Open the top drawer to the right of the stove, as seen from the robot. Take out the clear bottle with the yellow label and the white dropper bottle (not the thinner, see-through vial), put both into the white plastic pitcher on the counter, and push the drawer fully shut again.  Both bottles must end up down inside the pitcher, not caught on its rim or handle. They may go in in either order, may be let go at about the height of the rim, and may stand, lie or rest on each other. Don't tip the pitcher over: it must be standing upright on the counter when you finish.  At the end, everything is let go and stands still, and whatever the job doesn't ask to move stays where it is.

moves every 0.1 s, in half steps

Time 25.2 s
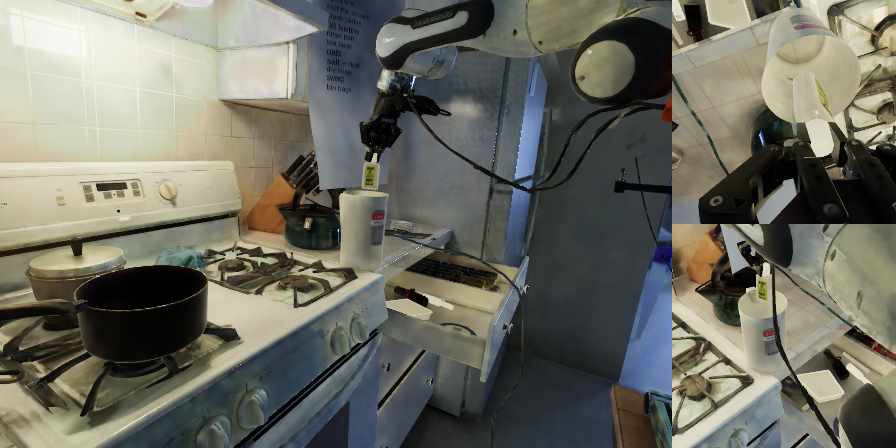C512 R524505502481595524423500437023e602459388

R484474501
R486476499
R486476499
R490476498
R494476497
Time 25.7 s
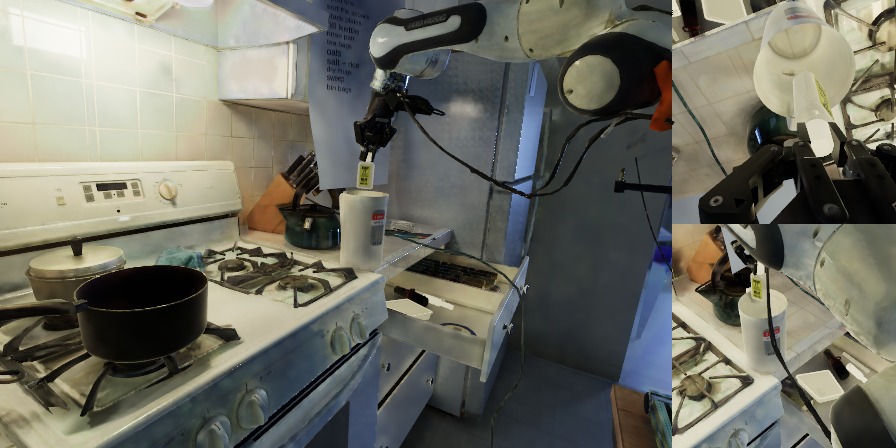C512 R520505503481595524422500437023e601462390

R499476496
R503476494
R503474493
R503478494
R503484496
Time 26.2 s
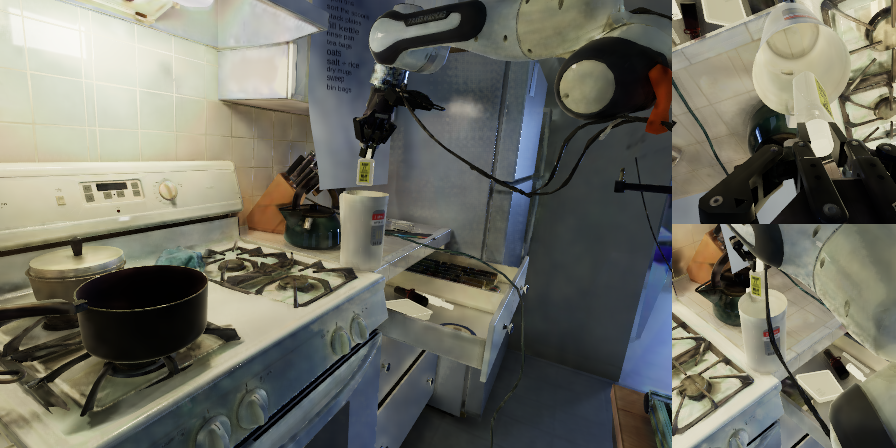C512 R520502502482596523422500438023e600463391

R502494498
hold
R502504502
hold
hold
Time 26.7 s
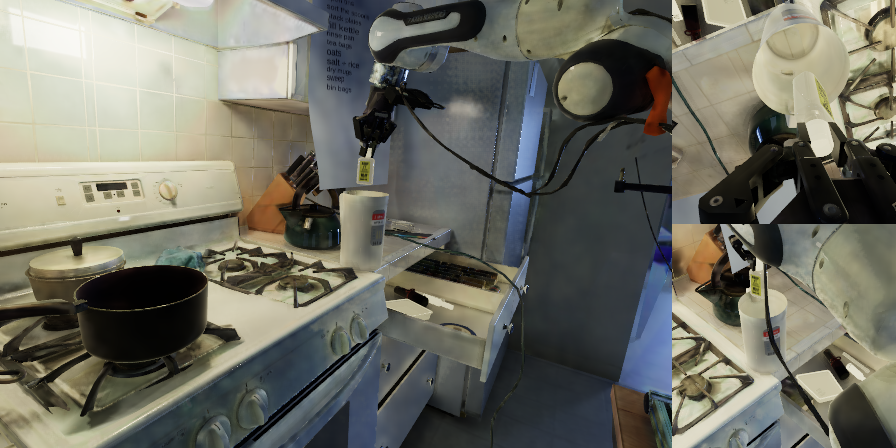C512 R520502502482596523421500438023e600463391

hold
hold
hold
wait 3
R500530498
R502560498
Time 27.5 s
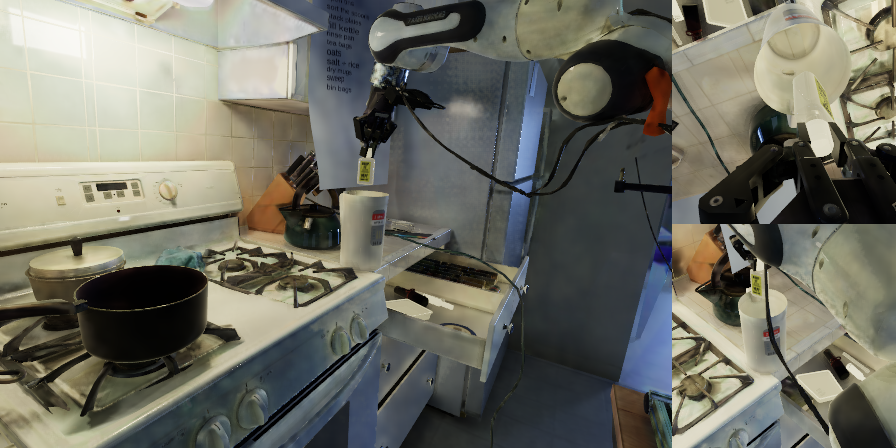C512 R521503502483596523421500439023e600463391

R502576500
R502590500
R502596498
R503586496
R503590494504494503490
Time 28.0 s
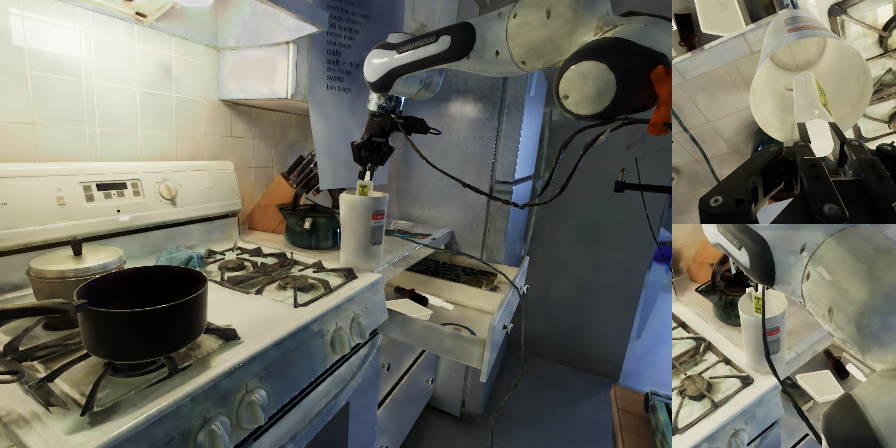C512 R521519503484596523420501440023e598463389

R501592494504494503490
R500576492502492502490
R498566489502492502490
R496556491501492504490
R495538493503492505490
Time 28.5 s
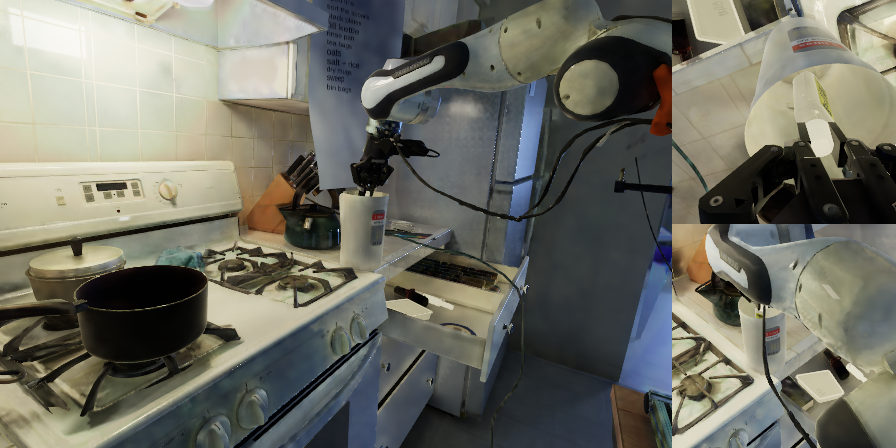C512 R522532503484596522420501441023e597464388

R495524493503492505490
R495512493503492505527
R493504493503492505527
R493454493504492503527
R494406491504494503517
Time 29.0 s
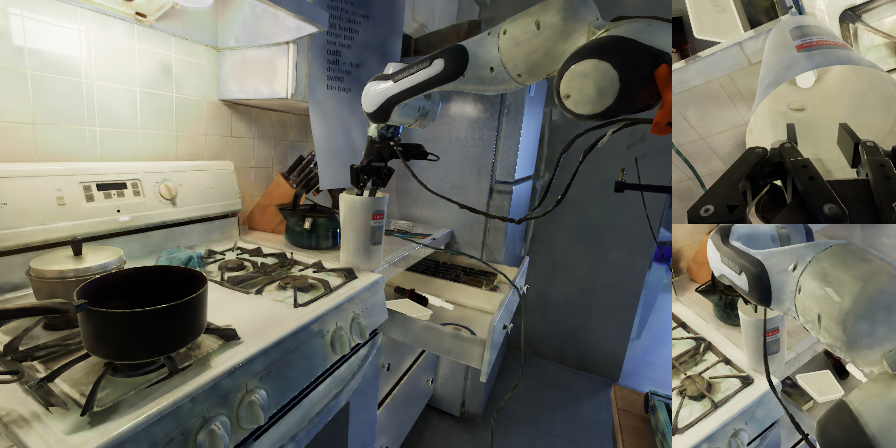C512 R521531504483596523420501440046e598463388

R523380496500494502508
R560372504498494498500
R595416514497494495500
R610462519495494493500
R613502518496494491500
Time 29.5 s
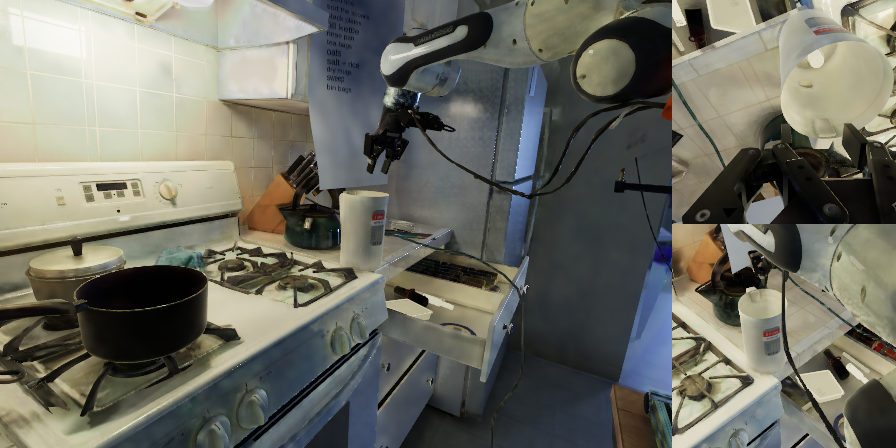C512 R531513507480595523421498439050e604458388

R588520507496494491500
R585524502496492491500
R587522503498492491500
R598520507497492493500
R585516504499492494500
